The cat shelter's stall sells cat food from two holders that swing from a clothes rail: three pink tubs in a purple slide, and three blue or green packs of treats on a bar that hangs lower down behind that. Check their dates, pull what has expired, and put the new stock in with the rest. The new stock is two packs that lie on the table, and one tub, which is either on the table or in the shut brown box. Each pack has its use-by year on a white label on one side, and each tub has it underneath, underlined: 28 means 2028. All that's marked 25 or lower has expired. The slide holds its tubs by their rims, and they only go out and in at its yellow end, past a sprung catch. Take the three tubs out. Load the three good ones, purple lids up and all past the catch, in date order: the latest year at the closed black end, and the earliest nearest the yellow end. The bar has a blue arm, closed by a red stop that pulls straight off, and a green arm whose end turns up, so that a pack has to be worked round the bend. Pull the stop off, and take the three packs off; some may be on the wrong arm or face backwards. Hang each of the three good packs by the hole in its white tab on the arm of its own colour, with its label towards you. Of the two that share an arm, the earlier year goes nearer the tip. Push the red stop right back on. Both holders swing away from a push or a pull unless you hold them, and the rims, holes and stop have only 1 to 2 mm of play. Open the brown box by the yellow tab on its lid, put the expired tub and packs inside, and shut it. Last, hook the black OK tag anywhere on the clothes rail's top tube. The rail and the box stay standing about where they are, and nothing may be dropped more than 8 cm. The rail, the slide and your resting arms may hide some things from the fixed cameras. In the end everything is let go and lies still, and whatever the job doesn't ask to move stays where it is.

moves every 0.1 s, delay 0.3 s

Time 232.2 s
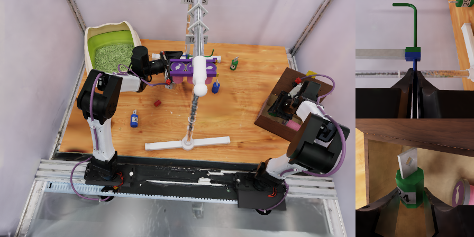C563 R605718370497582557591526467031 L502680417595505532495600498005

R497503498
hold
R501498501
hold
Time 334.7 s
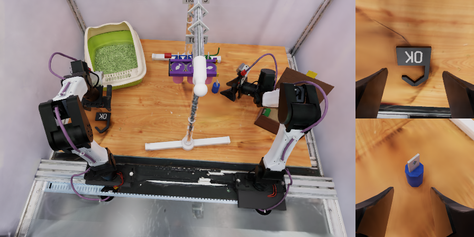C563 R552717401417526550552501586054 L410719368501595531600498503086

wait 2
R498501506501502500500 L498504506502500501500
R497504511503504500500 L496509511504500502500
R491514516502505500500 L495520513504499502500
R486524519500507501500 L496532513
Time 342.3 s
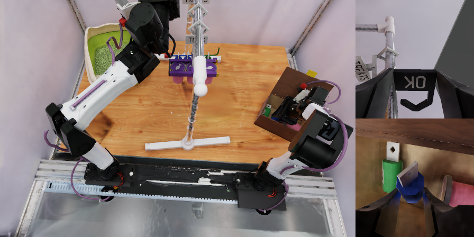C563 R610722366493583556589530467031 L491587400497472596485405472067

L497494497
L498496498
L499498498
hold
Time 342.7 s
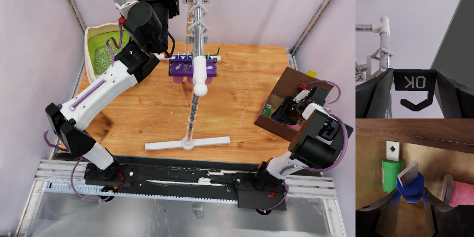C563 R610722366493583556589530466031 L491585399496470595483406470067

hold
L502502501
L502502501
L502502501
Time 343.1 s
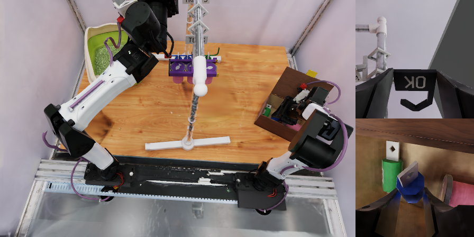C563 R610722366493583556589530466031 L490583399496470595482406469067

L502502501
L502502501
L502502501
L502502501
R500499500501500499518 L501502501
R500499500501500500518 L501502501
R500499500501500500516 L501502501
R501498501 L501502501
R501498502 L501502501
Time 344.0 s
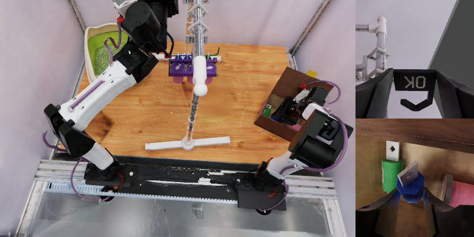C563 R610722366493583555589530466047 L490583398496470595482406469067

R501498502 L501502501
R501498502 L501502501
R498495498499500500500 L501502501
R496492494497500501500 L501502501
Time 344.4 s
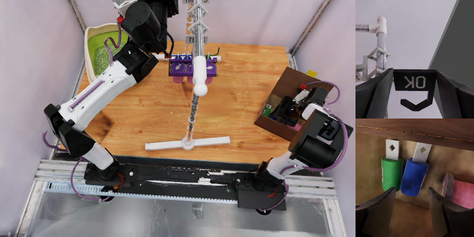C563 R610722366493583555589530466048 L490583398496470595483406469067

R494479491495500502500 L501502501
R494465488495501503500 L501502501
R501442496498502499500 L501502501
R508427504502503496500 L501502501
R520418517509507488500
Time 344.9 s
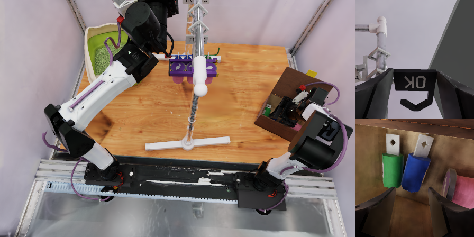C563 R608720363490585552588531465048 L490584398496470595483406469067

R530417524515512481500 L501502501
R538418531522518473506
R543415537528522467506
R542413541532522464507
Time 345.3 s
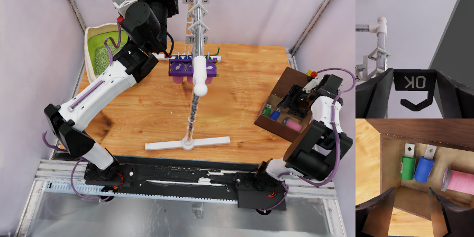C563 R613698369500579561590526466048 L490584399496470595483406470067

R543410542534521464500
R534427534528517472500
R524446525521513480500
R516464515514509488500
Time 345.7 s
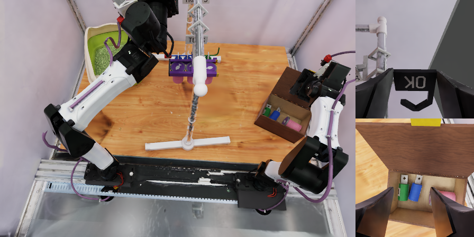C563 R620679378529559575591508459056 L490584399496470595483406470067

R511475508509507493500
R509482504506506495500
R507485503505505496500
R505486503505504497500
